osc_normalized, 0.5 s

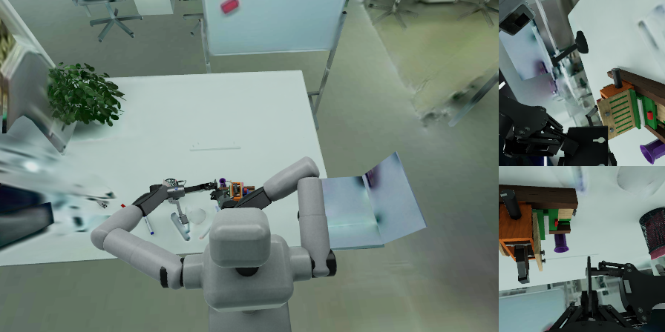R 403 117 185, 71 27 -65, -19 96 18, 4. L 432 136 175, 20 -96 -18, 28 23 -93, 60. Camera -170 4 1345, 51 -3 -86, -6 -100 0

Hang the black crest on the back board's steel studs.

[0.000, 0.000, 0.000, 0.000, 0.000, 0.000, 1.00, 0.000, 0.000, 0.000, 0.000, 0.000, 0.000, -1.00]
